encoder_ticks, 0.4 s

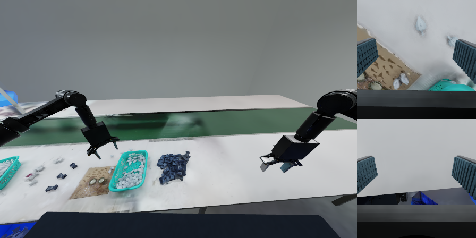R joints 18 5 -111 98 105 29, 377 -441 92, 2 1 -100, -4 -100 -1, 84. L joints -12 29 -84 86 -101 109, 495 433 60, 1 0 -100, 75 -66 0, 84. Torso joints 54. Base. Camera 100 1 559, 84 1 -54, 1 -100 -1
2255,2100,785,3164,3246,2376,84,1911,2375,1095,3023,902,3286,84,54,0,0,2048

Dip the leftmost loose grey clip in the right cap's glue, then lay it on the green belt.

2255,2100,785,3164,3246,2376,84,1925,2408,1137,3028,908,3244,84,54,0,0,2048
